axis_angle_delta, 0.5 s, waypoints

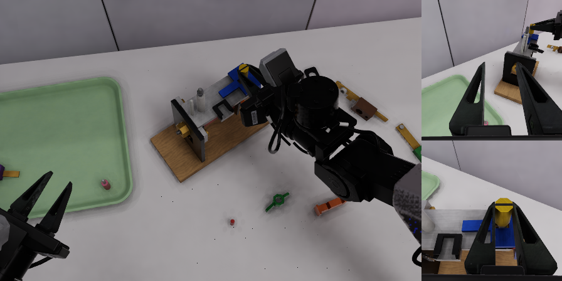R 460 -67 175, 86 45 -26, 46 -89 0, 16. L 283 229 256, 81 -58 0, -58 -81 0, 29. Camera 71 47 912, 36 -5 -93, -14 -99 0

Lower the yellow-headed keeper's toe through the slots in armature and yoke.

right position: -0.3 -0.2 0.2; rotation: 0.68 -0.70 -0.22 1.0; gripper: 0.0
left rotation: -0.01 0.70 -0.71 0.2; gripper: 3.0
